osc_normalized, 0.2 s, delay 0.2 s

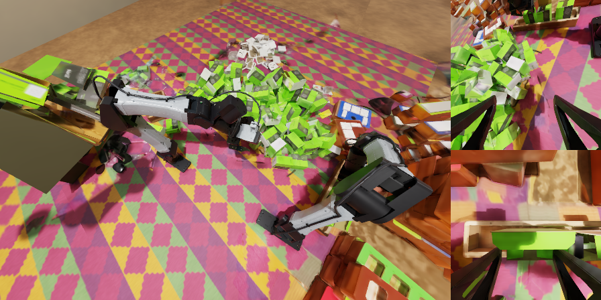R 347 -475 94, -10 -48 -87, -99 14 3, 80. L 210 -16 227, 40 -63 -67, -91 -19 -36, 89. Camera -87 -83 711, 37 24 -90, 54 -84 0

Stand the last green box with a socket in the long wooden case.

[0.002, -0.002, 0.017, 0.004, 0.005, -0.001, -0.63, 0.000, 0.000, 0.000, 0.000, 0.000, 0.000, -0.84]
